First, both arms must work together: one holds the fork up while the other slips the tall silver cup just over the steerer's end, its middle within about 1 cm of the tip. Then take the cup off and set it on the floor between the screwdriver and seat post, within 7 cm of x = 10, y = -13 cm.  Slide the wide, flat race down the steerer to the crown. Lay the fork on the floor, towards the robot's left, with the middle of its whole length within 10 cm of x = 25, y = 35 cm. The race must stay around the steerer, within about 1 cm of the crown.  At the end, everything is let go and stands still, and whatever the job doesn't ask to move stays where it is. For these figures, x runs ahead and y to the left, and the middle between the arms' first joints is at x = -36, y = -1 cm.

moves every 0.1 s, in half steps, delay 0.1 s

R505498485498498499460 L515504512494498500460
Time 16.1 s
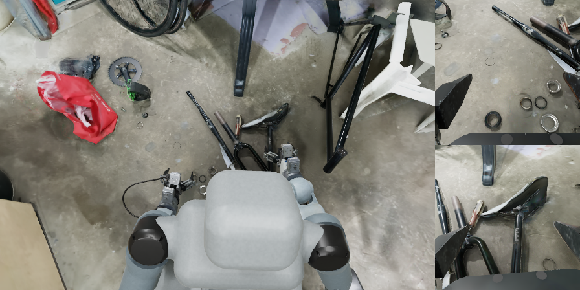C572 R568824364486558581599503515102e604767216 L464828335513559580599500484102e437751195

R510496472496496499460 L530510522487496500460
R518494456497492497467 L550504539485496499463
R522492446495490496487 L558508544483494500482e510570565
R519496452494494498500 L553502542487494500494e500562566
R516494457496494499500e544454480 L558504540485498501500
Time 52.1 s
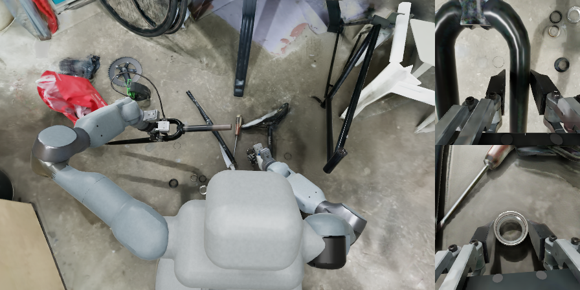C572 R546880372470577557589501546041e614772269 L446829370536593498502497400027e393696311

R499504502500498500517
R500502500500498500517
R501502498501500498515
R498500499501500498505
hold
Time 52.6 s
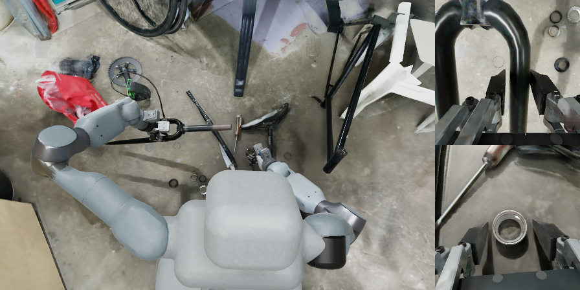C572 R546880372470577557589501546057e613772269 L446829370536593498502497400027e393696311

hold
hold
hold
hold
hold
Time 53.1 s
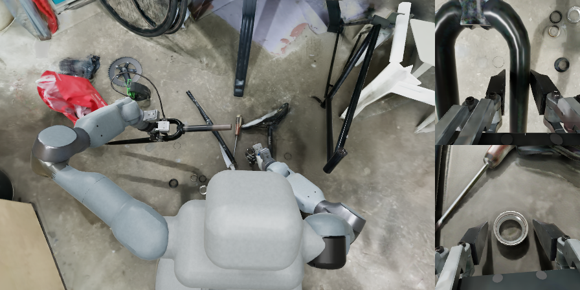C572 R546880372470577557589501546057e614772269 L446829370536593498502497400027e393696311

hold
R499488497
R497474497
R486456486501496503500
R477444477502492505500
R462454465504488506500
R454466458506484506500
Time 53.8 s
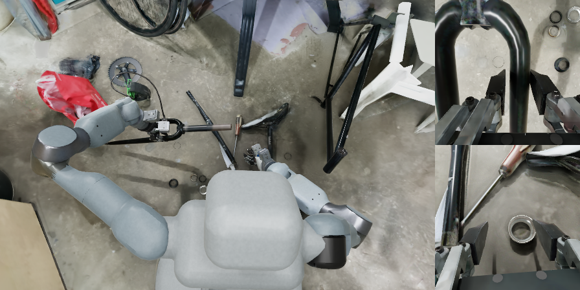C572 R541870368465575556586501551057e618770266 L446829370536593498502497400027e393696311

R455478454504484506500
R456488452504482506500
R449494452506480506500
R448500445504480506500
R469502463502488505500
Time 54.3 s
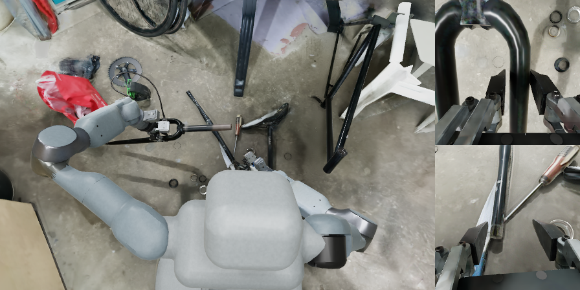C572 R528867356452570553576503565057e621768263 L446829370536593498502497400027e393696311

R470504466502486505500
R460506458504480506500
R453510449506478506500
R474508467503488503500e493506491
R470510466503488503500
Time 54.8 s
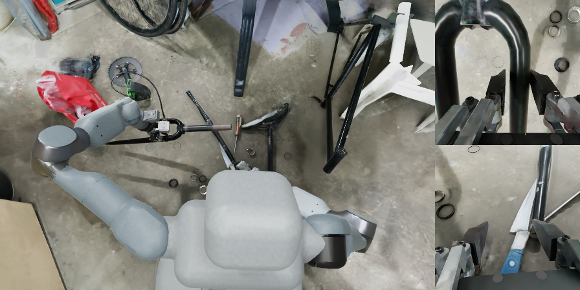C572 R518867346441565548565504576057e620769263 L446829370536593498502497400027e393696311

R459506460506482506500
R451510448504478506500
R472510466503486503500
R468508470503488503500
R459510460505484504500
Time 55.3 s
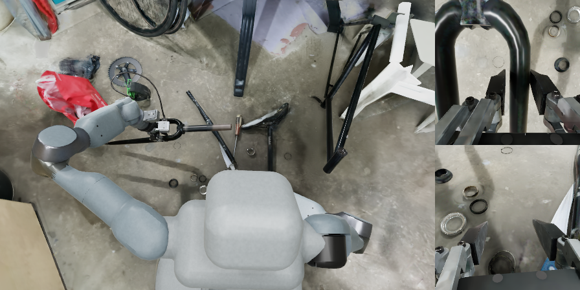C572 R508869336432560542554502584057e618770262 L446829370536593498502497400027e393696311

R448510449506480506500
R471510468503488503500
R479512475501490503500
R473510475503490503500
R472512473503490503500
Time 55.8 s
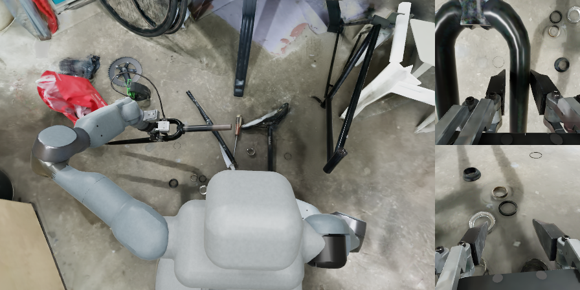C572 R498870326424555535542502591057e614772263 L446829370536593498502497400027e393696311

R477510477501492503500
R485510484502494501500
R487506489
R491506490500496500500
R493506491
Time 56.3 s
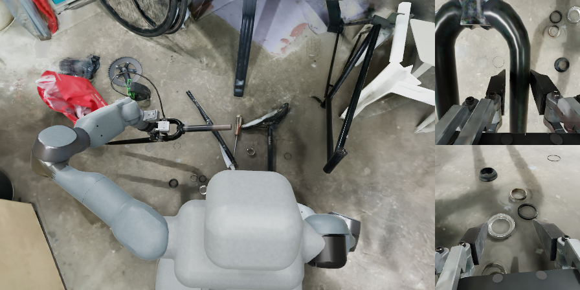C572 R492872321422554531538501593057e611774263 L446829370536593498502497400027e393696311

R494506494502496501500
R491506495
R492508493502498501500
R495504496
R503504499
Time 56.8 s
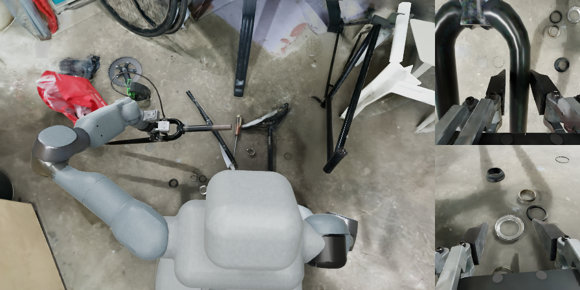C572 R490873319420552530535500594057e610775263 L446829370536593498502497400027e393696311

R504502501
R504502501
R504502501
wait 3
R497510503
R490516505
R483522505
R485522507
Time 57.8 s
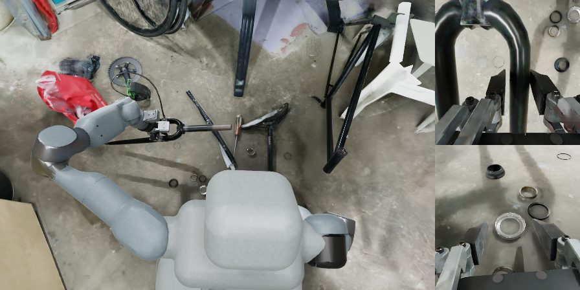C572 R488876320420552530536500593057e607777264 L446829370536593498502497400027e393696311

R489522507
R492518505
R492514504
R492512504
R490512503
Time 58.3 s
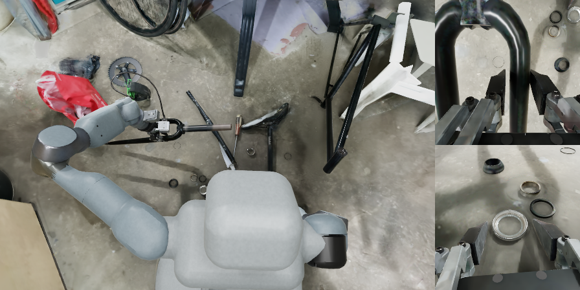C572 R487880321421553530536500593057e603778265 L446829370536593498502497400027e393696311

R492512504
R495510502
R497506501500498500460
R500504500498498499460
R501504503499500497460
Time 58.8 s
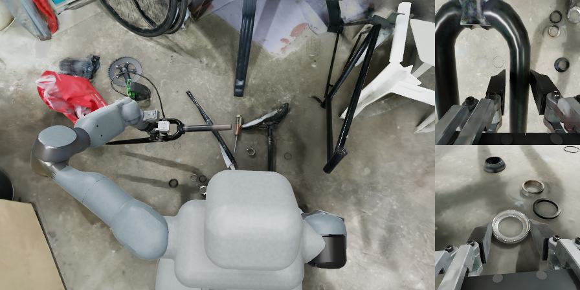C572 R485881321420552529535500594046e600779266 L446829370536593498502497400027e393696311

R504504501501500498460
R504504501500500500460
R504504501
R502504501
R502504501
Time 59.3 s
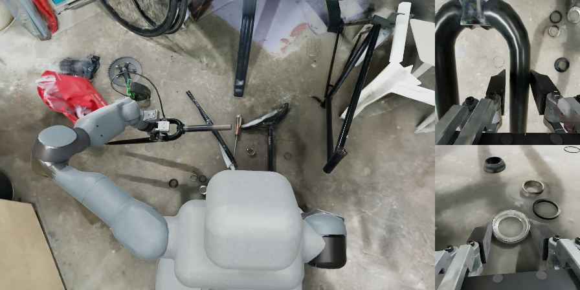C572 R485881321420552529535500594046e601779266 L446829370536593498502497400027e393696311

R502504501
R502504501
R504504501
R504504499
R502504501
R502492501
R502480501
R507460505499504504490
R503442510497506508490
R510438519493510512490
R516434527491514520490
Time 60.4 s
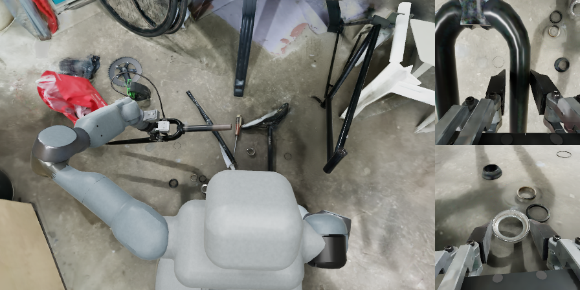C572 R488873323420551531539505592046e607776264 L446829370536593498502497400027e393696311

R527440531487518523490
R534444536487520525490
R535446538486522527490
R535446538486522527490
R536446536487522525490
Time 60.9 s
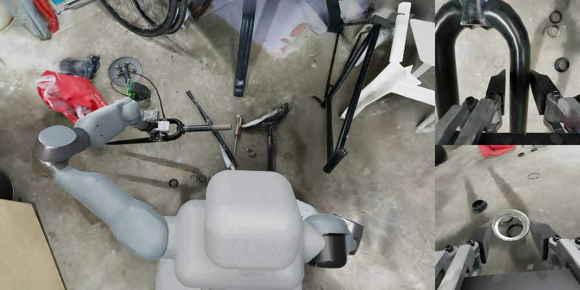C572 R497860332417538540551527581046e614773260 L446829370536593498502497400027e393696311

R538446537487522525490
R536446536486520527490
R536446536487520525490
R537446539487522525490e510492467
R536444536486522527490e506494466
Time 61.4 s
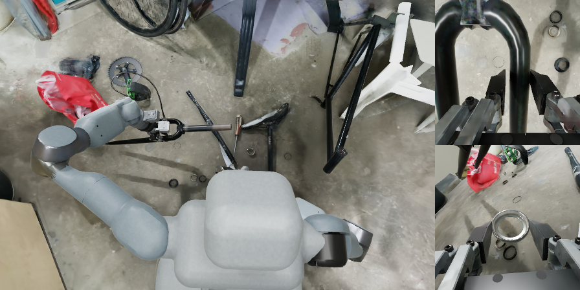C572 R507848341418525552557550565046e618771254 L446829370536593498502497400027e393696311

R537448534485522524490
R537448534487522525490
R533446533487522525490
R533448533487522525490
R535446534487520525490
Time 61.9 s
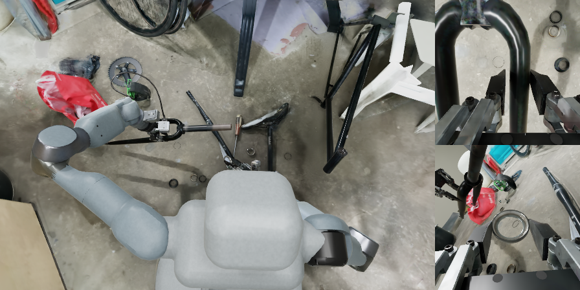C572 R517836350426516565555571545046e620769247 L446829370536593498502497400027e393696311

R535446534487520525490
R537446534487522525490
R535446534486522527490
R533448533487522525490
R532448535487522525490
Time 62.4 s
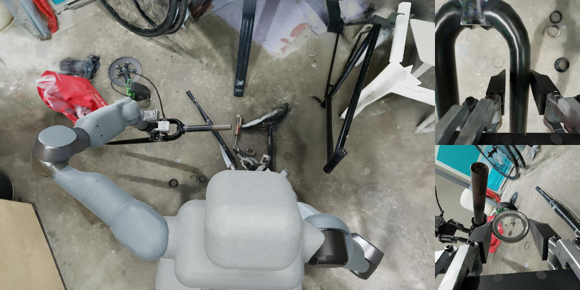C572 R526825359437511577543587523046e620768242 L446829370536593498502497400027e393696311

R519446541487522525490
R508444548487522525490e471516479
R488444551489520526490e458526487
R482450555489520524490
R484464539495512515490
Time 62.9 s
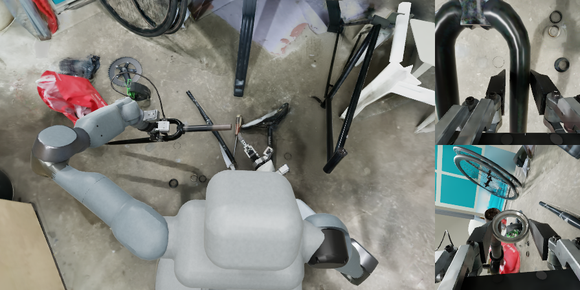C572 R527815370450510586526597503046e615770239 L446829370536593498502497400027e393696311

R491470524500506506490
R498484518499506504490
R494482517500504506490
R494482517500504506490
R500486513
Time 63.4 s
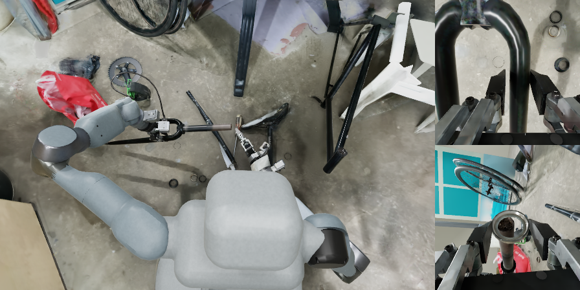C572 R524811374453510587521598501046e611773240 L446829370536593498502497400027e393696311

R501488509
R502490507
R502492505
R502492505
R502492505
R501492503
R501496503
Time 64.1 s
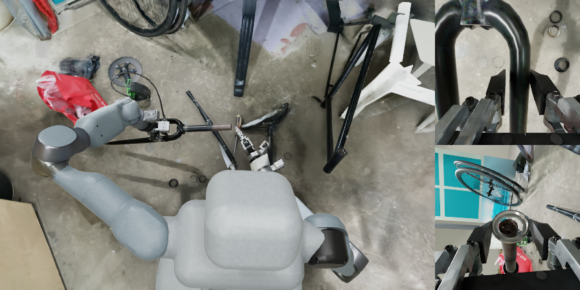C572 R524810375453509588521598501046e609774240 L446829370536593498502497400027e393696311

hold
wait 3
R497500501500510500490
R495502502503518499490
R484506496504524499490
R484512496504528499490
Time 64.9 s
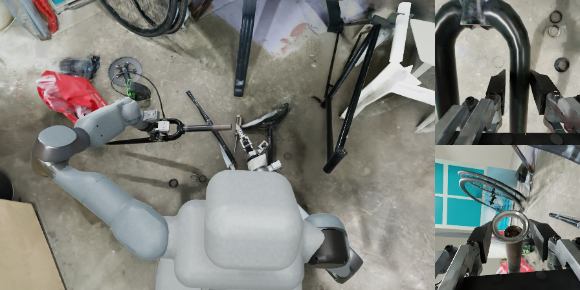C572 R525808377465506594521598502046e602776238 L446829370536593498502498400027e393696311

R479514494504530499490
R482512496504530499490
R481514495502524501490
R487512495503520499490
R487510495501512498490
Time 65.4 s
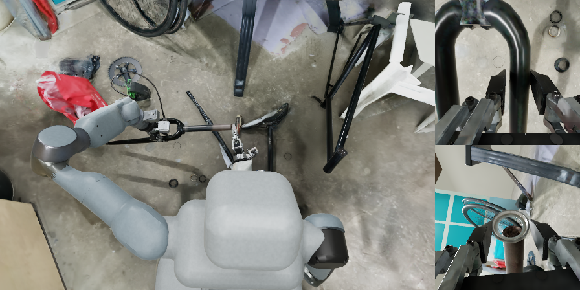C572 R522809377490501600522598501046e585781236 L446829370536593498502497400027e393696311

R481510495500506500490e459504490
R486508497e469502491
R490510498
R497506503
R497502508
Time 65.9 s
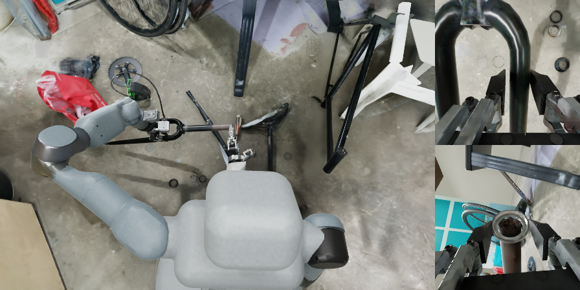C572 R519811377493501600522598501046e578782235 L446829371536593499502498400027e393696311

R498500510500496500490
R498502510
R502502507498494499490
R501500504498490499490
R501498504498488499490
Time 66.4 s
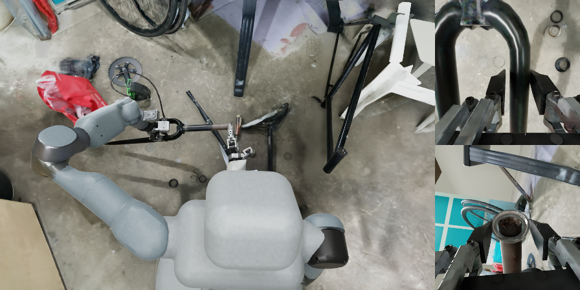C572 R518811379487502599522598501046e581782237 L446829371536593499502498400027e393696311

R501498504496486499490
R501496504496482501490
R501496504496480501490
R501496504498480499490
R501496504498480499490
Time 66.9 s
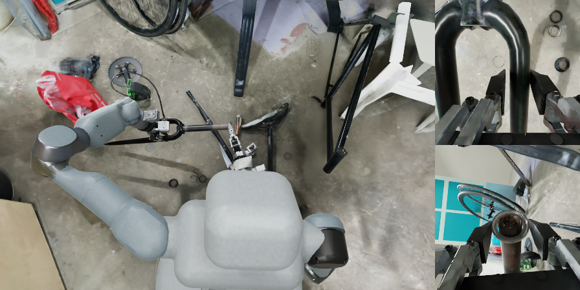C572 R517812379471506596521598500046e591781239 L446829371536593499502498400027e393696311

R501496503496480499490e555488524
R501494503496482499490e551488525
R496496501498484499490
R494496500498486499490
R492498497498488499490
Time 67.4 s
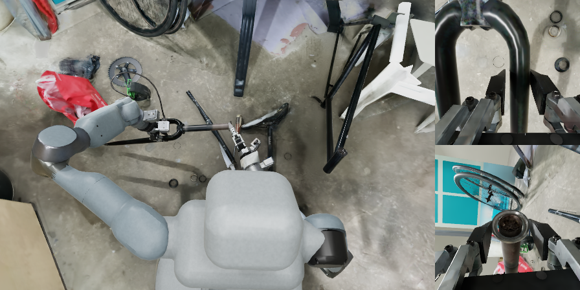C572 R517812380457509590521598500046e601778243 L446829370536593498502497400027e393696311

R493498495500492500490
R495498496
R497498497
R496500499
R496500499
R497500497
R497500497
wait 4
R487502500
R474506501
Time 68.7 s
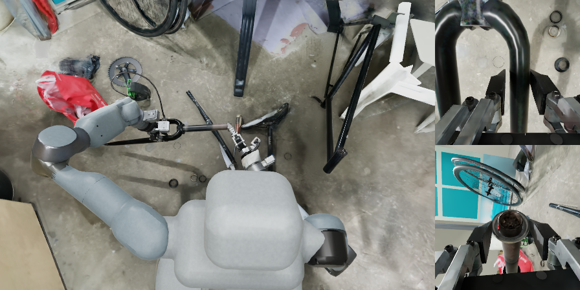C572 R515812379454509588521598501046e601778245 L446829370536593498502498400027e393696311

R453512502
R442516502
R433518503
R430520505
R454514503
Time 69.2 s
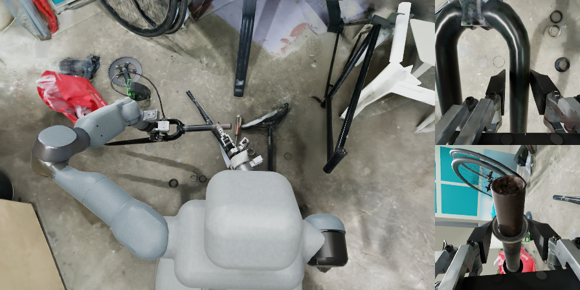C572 R501815380454509588521598501046e593782248 L446829371536593499502498400027e393696311

R454514503
R445518506
R453514502e481506529
R454514503e486504533
R441516504
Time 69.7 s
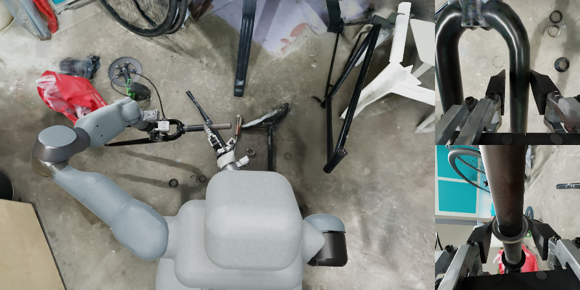C572 R489817381454509588521598501046e584784253 L446829371536593499502498400027e393696311

R451512499
R455512501
R452514504e474502535
R453512502e481502540
R461510503
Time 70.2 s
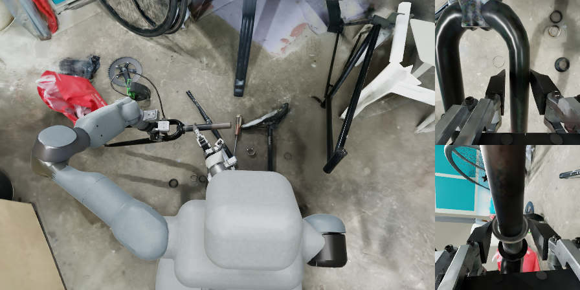C572 R477820381454509588521598501046e577785259 L446829371536593499502498400027e393696311

R465508502
R470506502
R478506503e493498525
R489504502e503498527
R487500502
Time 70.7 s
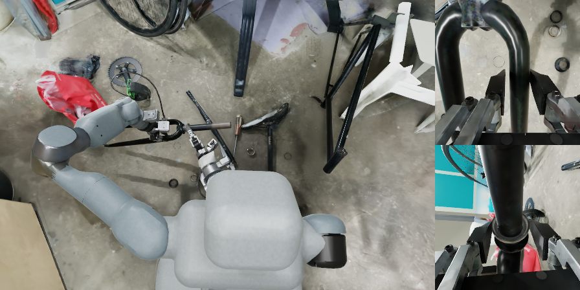C572 R470822381454510588521598500046e573785264 L446829371536593499502498400027e393696311

R489502502
R484502503
R484502503
R487502502e496498518
R490500503e500498519
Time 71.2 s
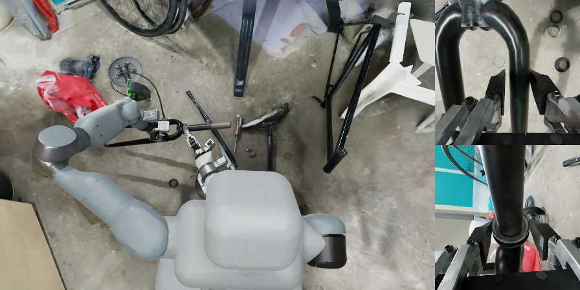C572 R467823381454510588521598500046e572785266 L446829371536593499502498400027e393696311

R493498502
hold
hold
hold
R497500501500500500519
R499500502500500500519
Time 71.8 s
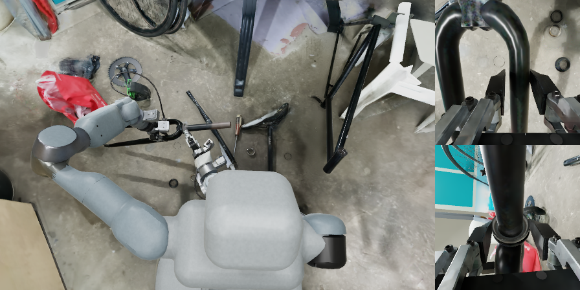C572 R467823381454510588522598501047e572785268 L446829371536593499502498400027e393696311

R499498502500500500517
R501502498500500500505
L497498503
L499500504
L499500504
hold
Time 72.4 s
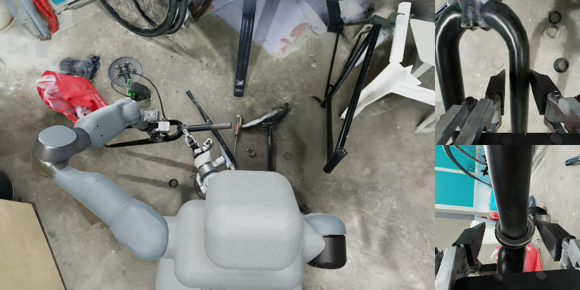C572 R466822382454509588521598501064e572785268 L447829370536593498502497400027e393696311

hold
R505500491
R511500483
R521496465
R528492451
R536492443 L499500504499496502490
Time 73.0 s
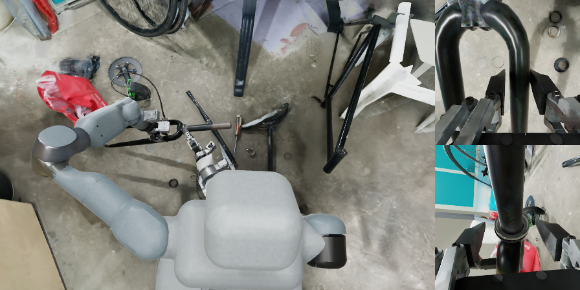C572 R471822376454509588522598501064e577785264 L447829370536593498502497400027e393696311

R540490442 L497502508501492503490
R535490451 L499502508501494503490
R536490453 L500504511499488502490
R544490450 L498506516501480504490
R538494459e529490442 L499506515501484504490
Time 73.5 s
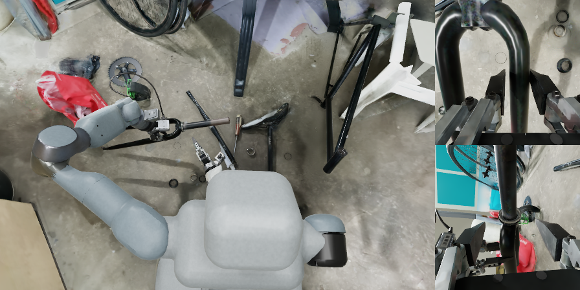C572 R481821363454509588522598501064e588783254 L444830373532595503514498401027e393696311

R527492465e518492445 L500508517501478504490
R534490472 L498512525500468506490
R523494485 L495514530502466507490
R508496496 L495514530502468507490
R501494503e490500481 L495514530501466509490
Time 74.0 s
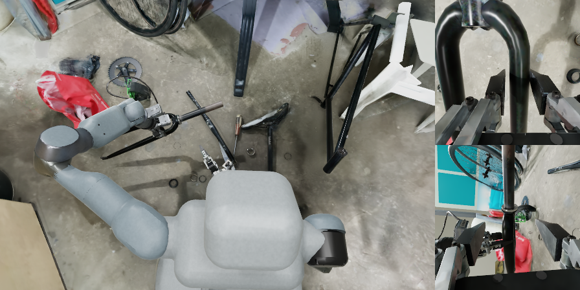C572 R486820357453510588522598501064e593782246 L442833380524596511541501409027e394699312

R501494503e488500479 L495514530499466508490
R504496501 L495516530502466507490
L492518533501466509490
L491528531501466509490
L492534535501466509490
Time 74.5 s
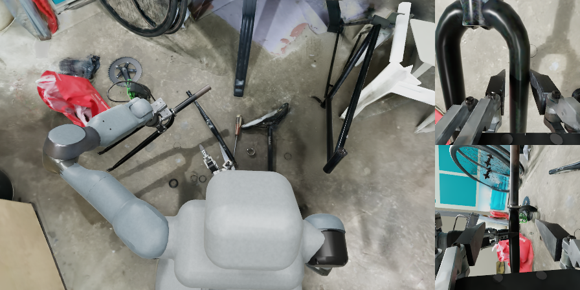C572 R487819357454509588521598501064e592782244 L440838387511598518568506427027e397704316

L490542533501466509490e536524536
L488546534501466509490e543524541
Re490500486 L481550534500466511490
Re490500486 L477552534500464513490
L481550536502464511490
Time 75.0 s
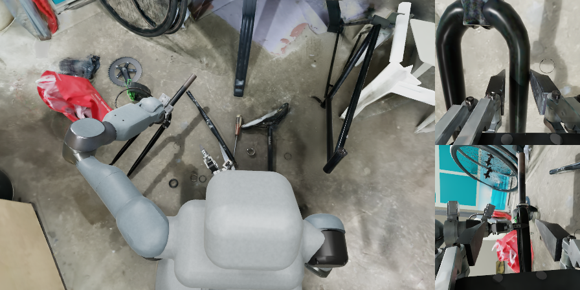C572 R487819357454509588521598501064e591782243 L437849395497598519588512454027e408713325

L486548538503466510490e560534539
L485554531501468509490e567532539
L475556529500472513490
L474564520500478511490
L479564512501482509490
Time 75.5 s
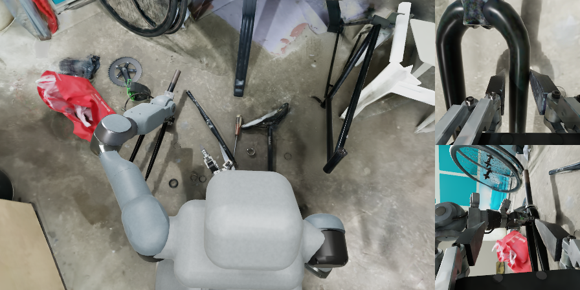C572 R487819357454509588521598501064e591782242 L436863402485597517596518479027e421724332

L485542505501490504490
L488534504501494503490
L485534505503496503490e535520508
L489536500501496504490e540520508
L488526498
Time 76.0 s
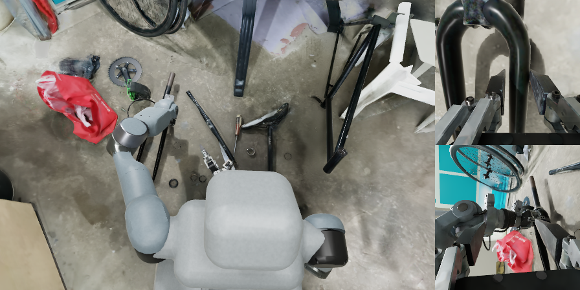C572 R487819357454509588521598501064e591782242 L436873402483597517597519486027e430732333

L484518503
L483518500
L485518499
L488516498
L490512498
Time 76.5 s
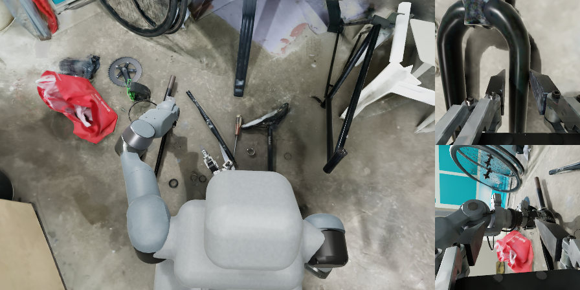C572 R487819357454509588521598501064e591782242 L436877403483597517597520486027e435736333

L487514500e519506505
L489516500e524508504
L487510500
L487508495
L489506496
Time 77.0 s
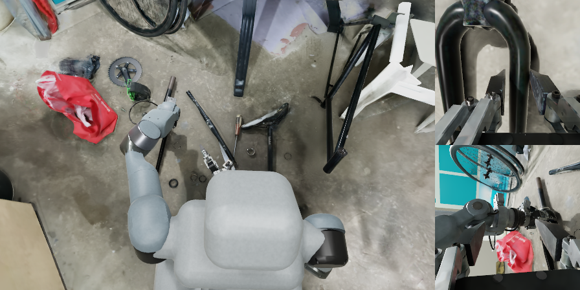C572 R487819357454509588521598501064e591782242 L436879404482597517597520486027e438737333

L489506496
L489506496
L489506494
L489506494
L489506494
L489506494
L489506494499500502524
L489506494499500502524
L490506492499500502521
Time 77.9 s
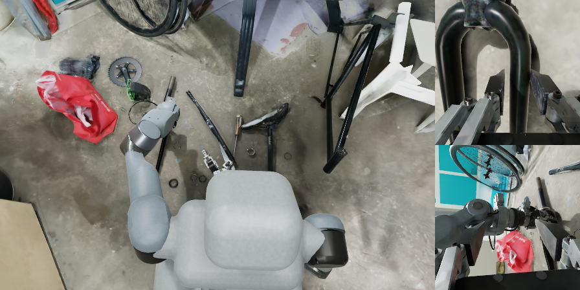C572 R487819357454509588521598501064e591782242 L435879405482597518597520487044e439738333

L497506490497500501506
L499506491
L499502496
L503502497
L506484496
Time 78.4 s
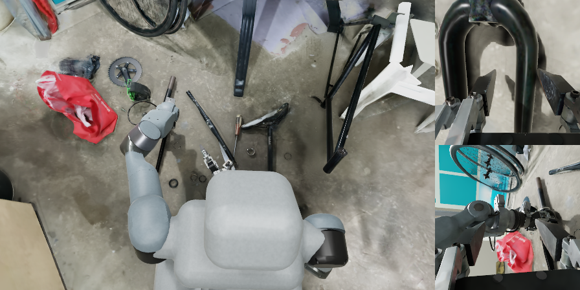C572 R487819357454509588521598501064e591782242 L434879403481597517597521487050e437736333

L506468494
L514440490
L521422482
L530414477
L532414471
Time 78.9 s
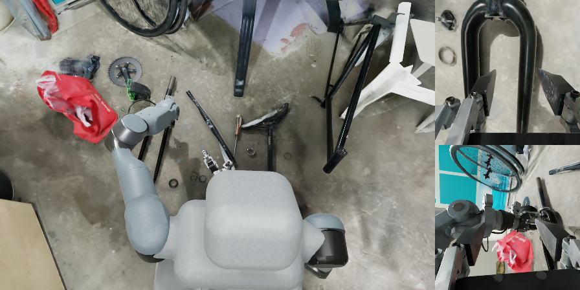C572 R487819357454509588521598501064e591782242 L435865399480597516597522487050e427724334

L526430475
L522446480
L515472488e493468502
L510490497e502482505
hold
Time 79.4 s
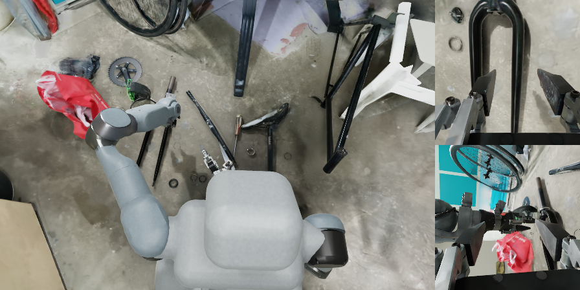C572 R487819357454509588521598501064e591782242 L438854395481597516597521487050e420713334

hold
hold
hold
hold
hold
